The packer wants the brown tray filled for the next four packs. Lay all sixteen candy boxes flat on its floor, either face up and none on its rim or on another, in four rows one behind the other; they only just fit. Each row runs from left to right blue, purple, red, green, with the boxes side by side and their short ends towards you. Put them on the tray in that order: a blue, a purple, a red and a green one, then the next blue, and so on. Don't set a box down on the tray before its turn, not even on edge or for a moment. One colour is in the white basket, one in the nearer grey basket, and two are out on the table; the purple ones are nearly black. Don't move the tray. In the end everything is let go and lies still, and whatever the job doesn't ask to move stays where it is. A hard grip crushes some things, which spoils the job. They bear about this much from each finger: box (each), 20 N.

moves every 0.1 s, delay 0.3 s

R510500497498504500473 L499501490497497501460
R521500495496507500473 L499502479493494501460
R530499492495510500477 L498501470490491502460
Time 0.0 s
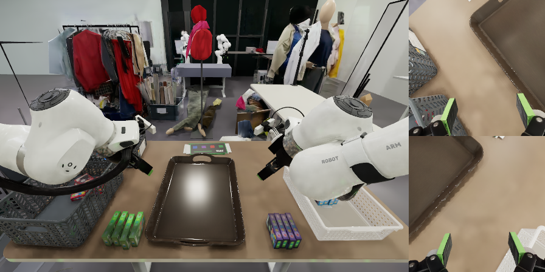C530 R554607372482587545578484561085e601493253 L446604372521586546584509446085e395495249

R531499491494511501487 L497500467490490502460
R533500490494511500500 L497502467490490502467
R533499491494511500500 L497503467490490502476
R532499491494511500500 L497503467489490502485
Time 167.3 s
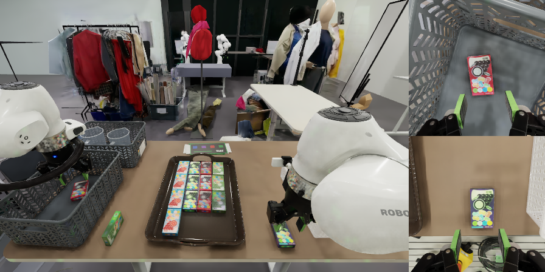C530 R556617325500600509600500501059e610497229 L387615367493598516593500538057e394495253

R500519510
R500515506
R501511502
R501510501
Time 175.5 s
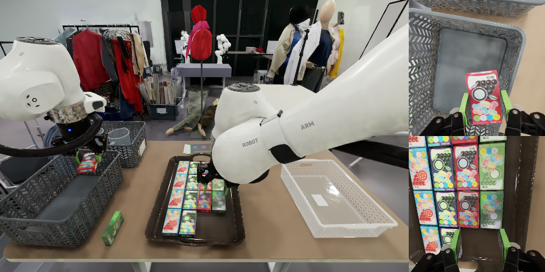C530 R509612354487598512599514496058e589495267 L409591365490598516597506525045e394496241

R517489514500499498500 L531506490500502501500
R516489513500500498500 L532507491500503501500
R517489513 L532508491500502501500
R518489512501500498500 L532509491500502501500
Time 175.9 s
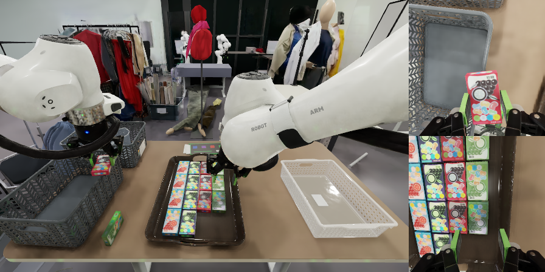C530 R516607360489599513599511497058e591495266 L423591360488598516598509520045e395496240

R517489513 L531508491500502502500
R516488512500500498500 L532507491500502502500
R517488513500500498500 L532507492500502502500
R517489513500500497500 L531507492500502501500
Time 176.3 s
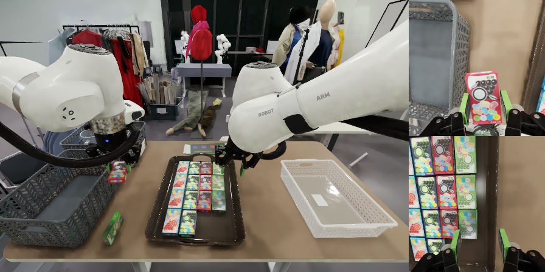C530 R523603365492599514600509496058e592494265 L436595356487598517598510516045e397496241

R517489513 L530507491500502501500
R517489513500499498500 L531507491500503502500
R517489513 L532508492500503502500
R516489512501500498500 L531509493500502502500
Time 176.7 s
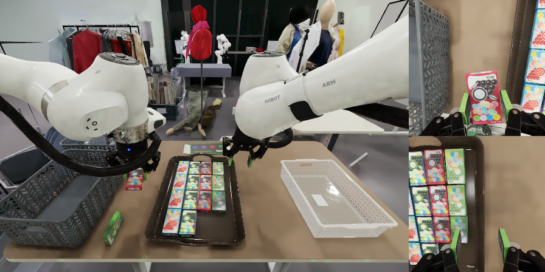C530 R530598371495599515600506496058e593494265 L449598352486598517598512512045e400495245

R517489513 L530510492500502502500
R517489513 L530510492500502502500
R517489513500500499500 L531511492500502502500
R516489513 L529512493500502502500
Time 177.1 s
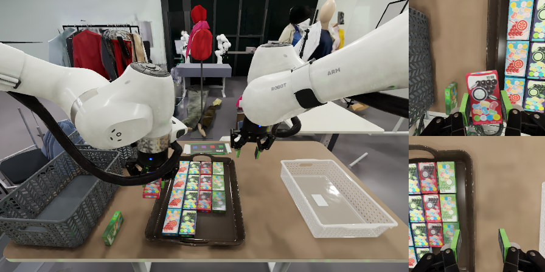C530 R537594377497599516600504496058e594494266 L463601348485597517599514508045e403495251

R516491513500500497500 L529513492500502502500
R518493514501500496500 L529513492500502501500
R510497509 L530514493500503501500
R502499502 L529515493500503502500
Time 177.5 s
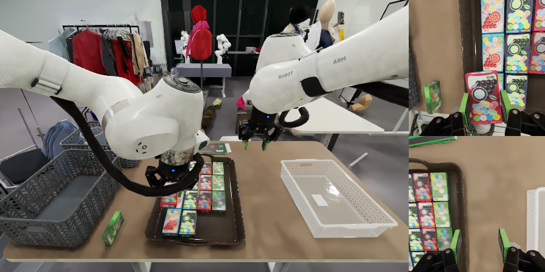C530 R545589383499599517600502496058e595494266 L477607344483597517599517504045e408496259

L517509497
L514507497
L515506497501501501500
L520510494
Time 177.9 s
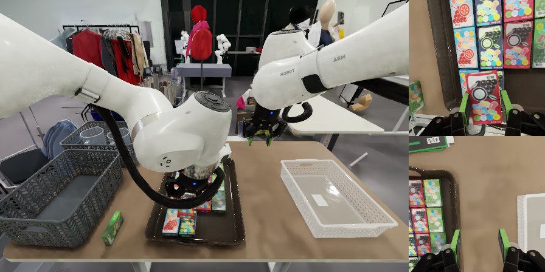C530 R548588385502598518600499496058e595494267 L487613341482597517598518500045e412497266

L511506498
L506502501500501501500
L507502499
L510505497
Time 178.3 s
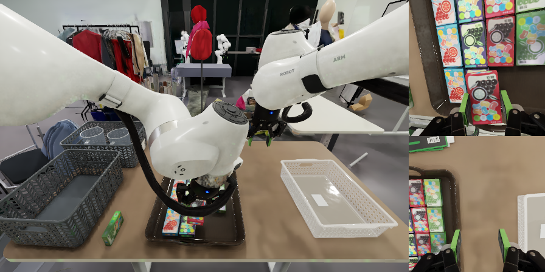C530 R548588385502598518600499496058e595494267 L494616339481597518598519499045e416499272

L507505498
L505502499
L506501499501501500500
L507503499
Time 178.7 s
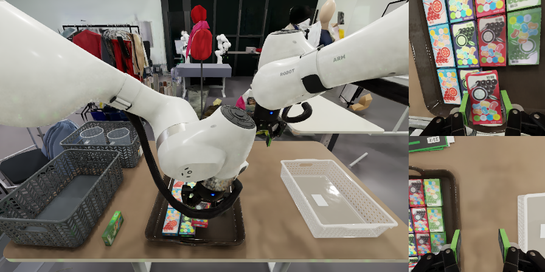C530 R548588385502598517600499496058e595494267 L497618338481597518598520497045e417500274

L506504499
L504502500
L502499501
hold
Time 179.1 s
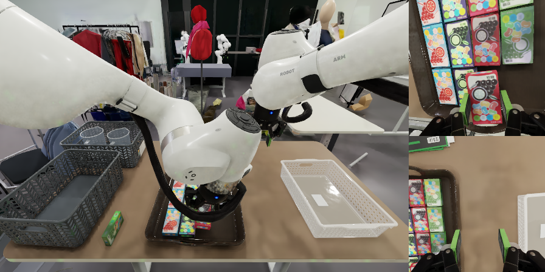C530 R548588385502598517600499496058e595494267 L499619337481596518598520496045e418500275

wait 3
L500507498500501499500
L501514497499502496500
L502518497499502496500
L500516499
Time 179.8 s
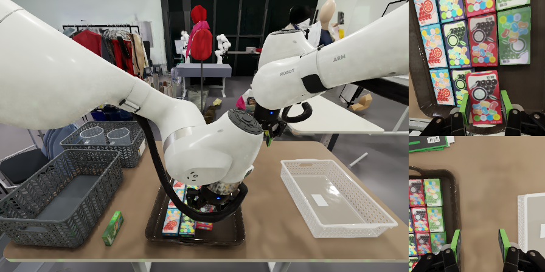C530 R548588385502598517600499496058e595494267 L500619337481596518598520496045e419501276

L501512500
L502511501
L500507503
L498503505
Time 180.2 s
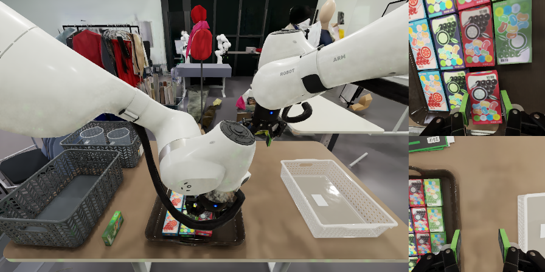C530 R548588385502598517600499496058e595494267 L500626336485597518598517494045e419501278

L499500503501500500506
L500500501500500500506
L500500500500500500505
hold
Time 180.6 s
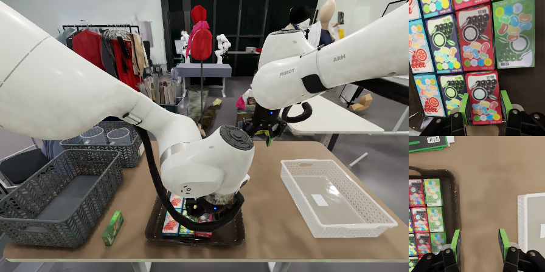C530 R548588385501598517600499496058e595494267 L500628337485597518598517494045e420502279

L496491500500500499507
L493482499500500499507
L480481496499500498505
L471489492498500497500
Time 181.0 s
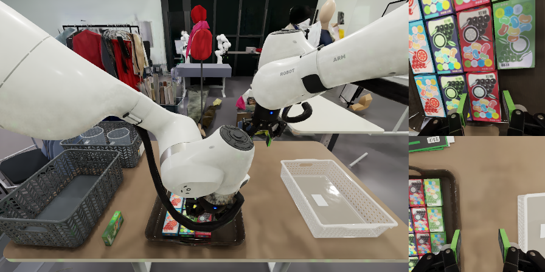C530 R548588385501598517600499496058e595494267 L500628337485597518598517494052e419502278

L466495492498500496500
L467494493498500497500
L468493492498500498500
L469493493499500497500
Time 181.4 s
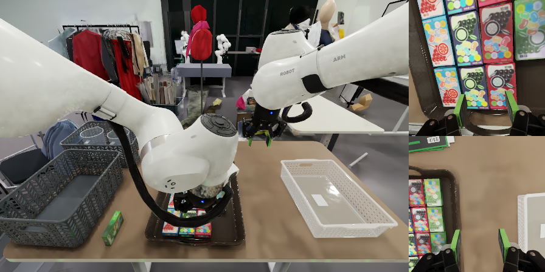C530 R548588385501598517600499496058e595494267 L491622336487598517599514495058e414498269

L468494493499500497500
L468494493499501497500
L469494493498501497500
L469494493499500497500
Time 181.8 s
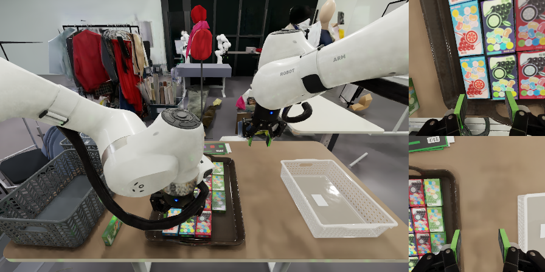C530 R548588385501598517600499496058e595494267 L476619333491598515599510495057e406496255

L468494492499500497500
L469494492499500497500
L468494492498500497500
L468494493
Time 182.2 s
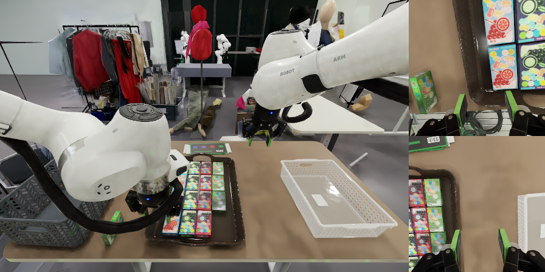C530 R548588385501598517600499496058e595494267 L465616331493599513600507494057e400496244

L482496495
L485497495499500498500
L484497495
L478496495
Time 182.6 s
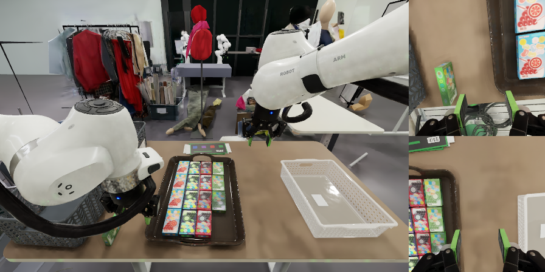C530 R548588385501598517600499496058e595494267 L452614328496599512600505494057e393498234

L488497496
L492499498499501499500
L491499499
L490498498499500498500
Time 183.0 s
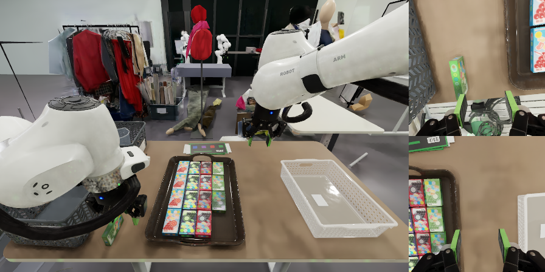C530 R548588385501598517600499496058e595494267 L445613327497599511600503494057e389500228

L492498497
L493498497
L493499498499500498500
L492498499
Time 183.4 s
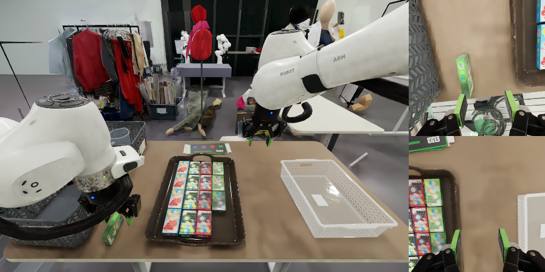C530 R548588385501598517600499496058e595494267 L442612326499600510600502494057e387501225

L493499498
L496499498
hold
hold
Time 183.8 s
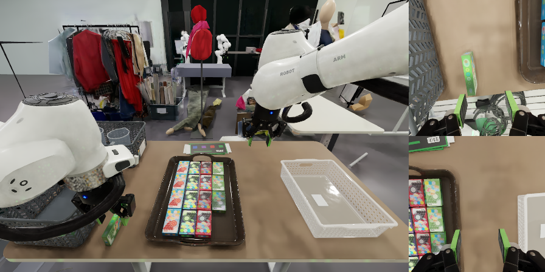C530 R548588385501598517600499496058e595494267 L439612325501600509600500494057e385502223

hold
L502507506
L505514513
L507521517500501500500
L507522516
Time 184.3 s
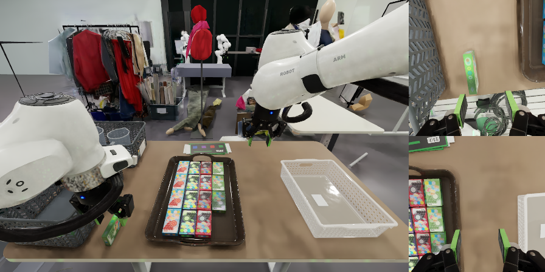C530 R548588385501598517600499496058e595494267 L439612325501600509600500494057e385502223

L504517509
L502513505
L501508502
L500506501
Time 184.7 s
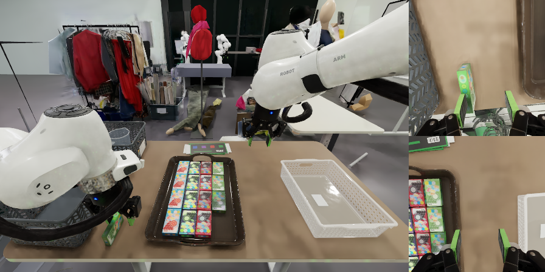C530 R548588385501598517600499496058e595494267 L441619330501600508600500493057e390498233

L500504501
L501504501
L503504500
L505503500
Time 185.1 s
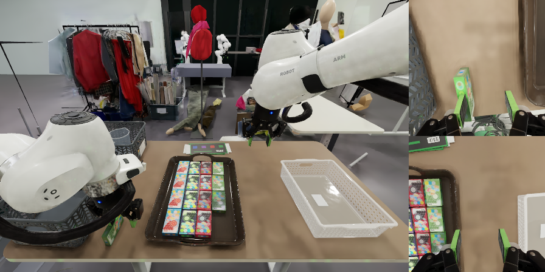C530 R548588385501598517600499496058e595494267 L441622331501600509600500493057e392497236

L513503500
L521504499
L526503498
L524501498
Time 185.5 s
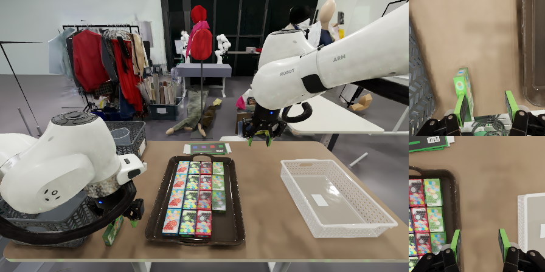C530 R548588385501598517600499496058e595494267 L442622331500600509600500493057e392497237

L505493496
L490490494
L484492494
L489494495
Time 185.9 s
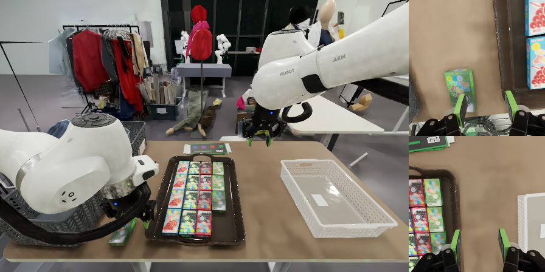C530 R548588385501598517600499496058e595494267 L451622331500600509600500493057e394496240

L492496497
L492495497
L493495497
L494497497
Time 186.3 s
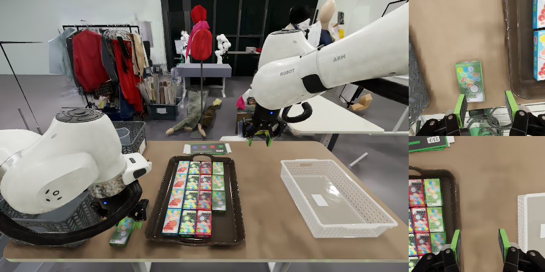C530 R548588385501598517600499496058e595494267 L445619329500600509600500493057e391498234

L494496498
L494496498
L494496498
L496499498
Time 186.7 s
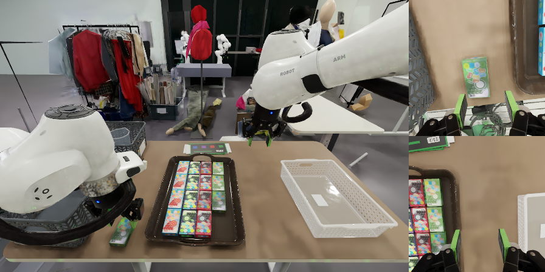C530 R548588385501598517600499496058e595494267 L443617328500600509600500493057e389499231

hold
hold
hold
hold
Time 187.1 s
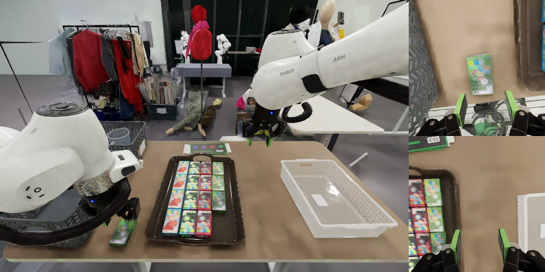C530 R548588385501598517600499496058e595494267 L441616327501600509600500493057e388500228

L501507505500501499506
L501515509500501499506
L501524512500500500505
L502526513
L502521509
L501517505
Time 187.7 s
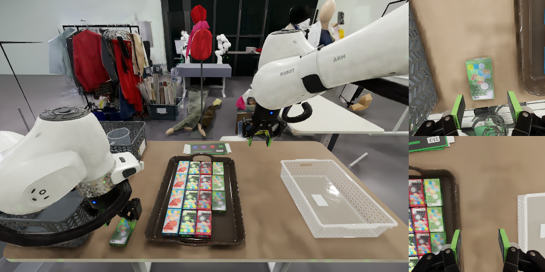C530 R548588385501598517600499496058e595494267 L441620329501600509600499492064e390498232

L500513502
L500512501
L500508501
L500504501
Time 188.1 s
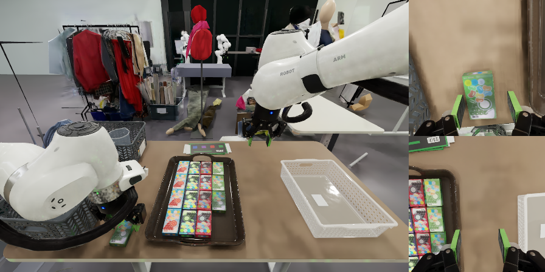C530 R548588385501598517600499496058e595494267 L442628332501600509600500492064e395496242

L500501500500500500481
L500501500500500500481
L500501500500500500483
L500500500500500500493
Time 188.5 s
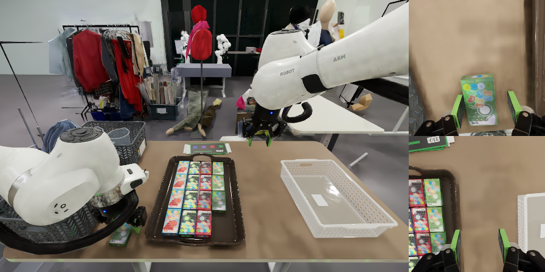C530 R548588385501598517600499496058e595494267 L441631332501600509600500492062e396495245

hold
hold
L502489500
L504479500
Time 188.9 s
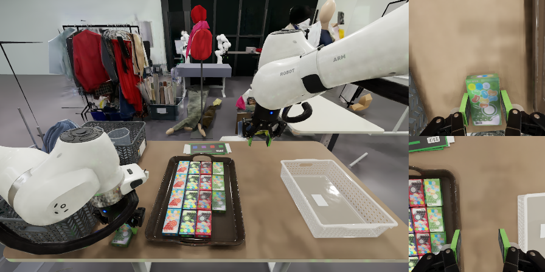C530 R548588385501598517600499496058e595494267 L441631332501600509600500492045e396495244

L513469500500500502500
L520470499
L520477500499499503500
L519482501499499503500
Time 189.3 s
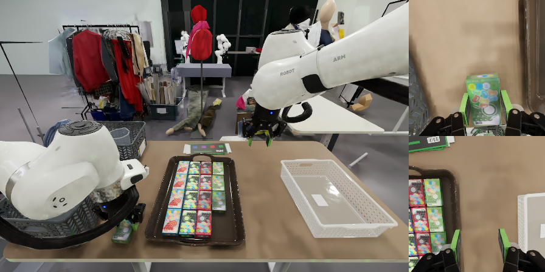C530 R548588385501598517600499496058e595494267 L443626332501600509600500492045e395496241

L523483502500499503500
L530484503500499503500
L531487502499500503500
L531491503499500503500
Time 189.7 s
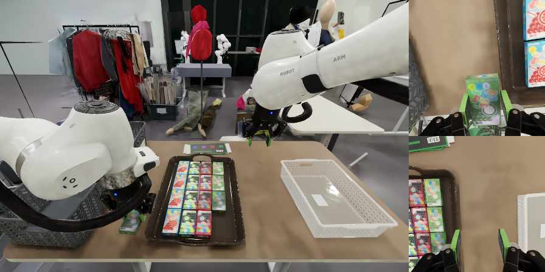C530 R548588385501598517600499496058e595494267 L451616333497600509600503493045e395496239

L532493503500499503500
L532495502500499503500
L532496502500499503500
L532497503
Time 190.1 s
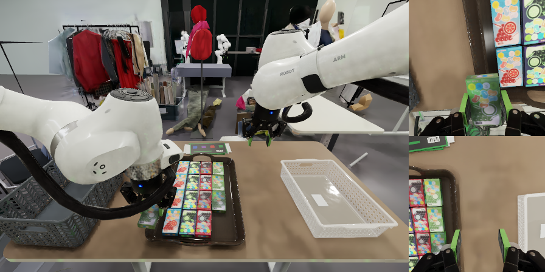C530 R548588385501598517600499496058e595494267 L466611334493599509599507493045e400495246

L533497504500499503500
L532497503500499503500
L533497503500499503500
L532499503500500503500
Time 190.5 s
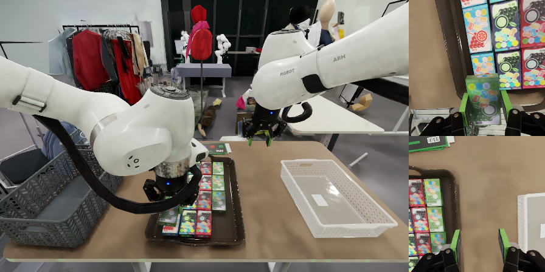C530 R548588385501598517600499496058e595494267 L480610335491599509599510494045e406495256

L532501503500500504500
R500500505 L532504504500499503500
R500500510 L531506504500499503500
R500500515 L527509503501499503500
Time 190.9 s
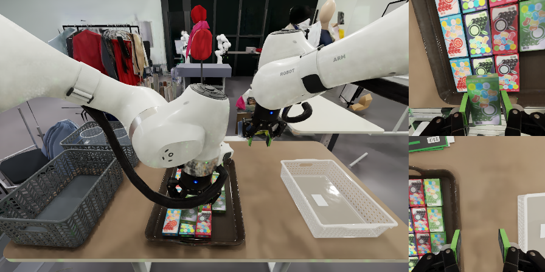C530 R548588385501598517600499496058e595494268 L492610336487599509599513494045e412497265

R500501515 L523509502501499503500
R501500513 L517508502
R501499507 L509503502
R501500506 L506503501500500502500
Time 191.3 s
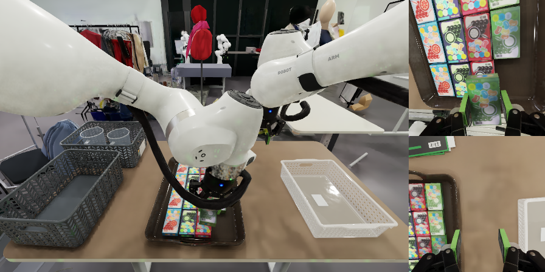C530 R548588389501598518600500496058e594495270 L504614337484598509598517495045e419501276

R500500506 L506504500
R500500507 L508506501
R500500506 L507505502
R501500505 L505503502
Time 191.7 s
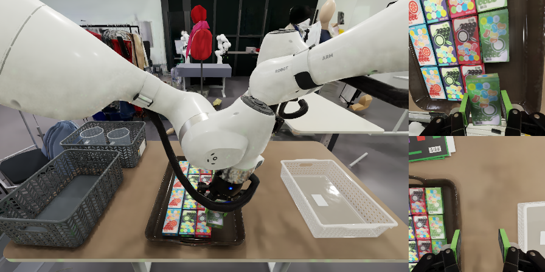C530 R548588392501598518600500496058e593496273 L508617337482598509598519495045e423504281

R501500505 L506503501501499501500
R501500506 L505505501
R500500505 L505504501
R500500503 L502501501
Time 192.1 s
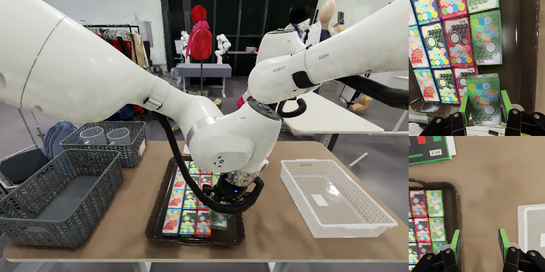C530 R548588394501598518600500496058e593496274 L511619337481598509598519495045e425505284

hold
L500498500
hold
hold
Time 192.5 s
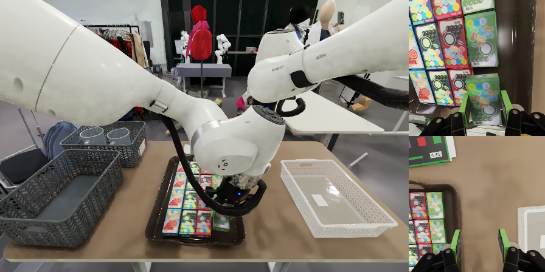C530 R548588395501598518600500496058e593496276 L512620337481598510598519496045e426507285

hold
hold
hold
hold
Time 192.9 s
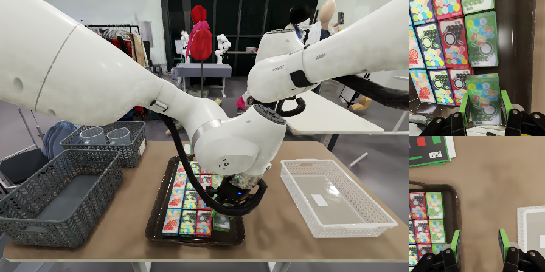C530 R548588395501598517600499496058e593497276 L512620337481598510598520496045e427507285

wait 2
L500507499
L501514498500500501500
L502518498
L503516500
L502511501
L501510500
L500508502
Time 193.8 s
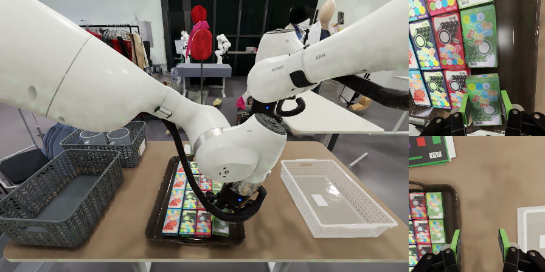C530 R548588395501598517600499496058e593497276 L512625337479597510598521496045e428508287

L499504505
L499501504500500500506
L501501501500500500506
L501501500500500500505
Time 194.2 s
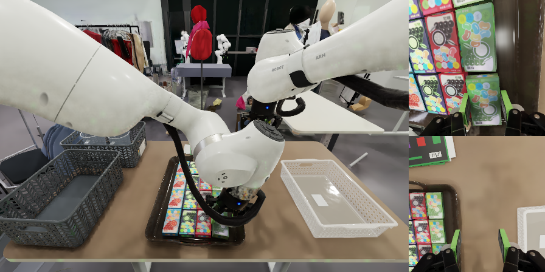C530 R548588395501598517600499496058e593497276 L512628337479597510598521496045e429509288

hold
L500491500500500499507
L500481501500500498507
L493464504501500494505
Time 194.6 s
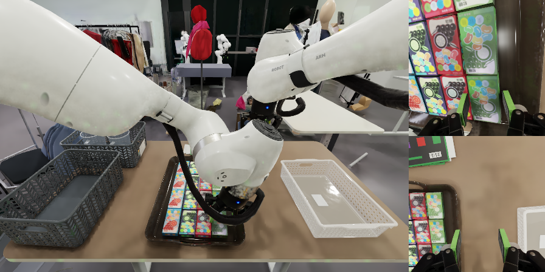C530 R548588395501598517600499496058e593497276 L512628338479597510598521496051e428509288

L486456506502501491500
L481451507503501491500
L482451506502501492500
L486456506502501491500
